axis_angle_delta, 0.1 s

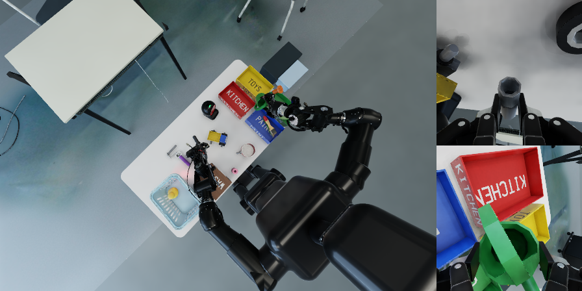R 439 -366 169, 67 -9 -74, 70 -26 67, 69. L 548 88 62, 54 -26 -80, 20 96 -17, 23. Camera 385 66 1047, 7 -7 -100, -71 -71 0

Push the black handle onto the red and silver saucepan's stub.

right position: -0.8 -2.0 -0.3; rotation: 0.51 0.08 -0.86 9.9; gripper: 2.7
left position: 0.0 0.0 0.0; rotation: -0.70 -0.30 -0.64 0.1; gripper: 0.0
